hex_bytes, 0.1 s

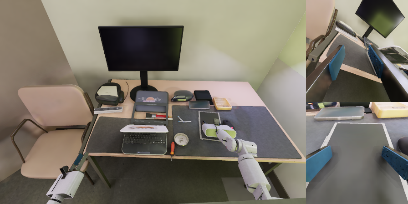R 381 766 610, 9 55 83, 99 0 -11, 88. L -354 692 347, 18 5 98, 81 -58 -12, 42. Base. Camera 788, 0 68 73, 100 0 0

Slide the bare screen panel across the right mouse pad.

7C47F27A28537FA7C70FB800800800800800800916800800800
